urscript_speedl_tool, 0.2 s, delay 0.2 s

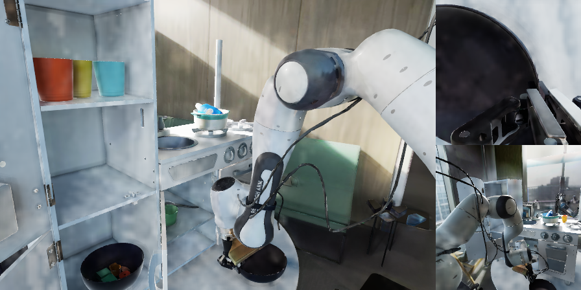R 94 627 733, 20 97 16, -83 26 -49, 6. Camera 672, 1 27 96, 100 -4 0

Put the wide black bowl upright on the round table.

speedl(in_tool([0.000, 0.000, 0.000, 0.00, 0.00, 0.01]), a=5)
rq_move(168)
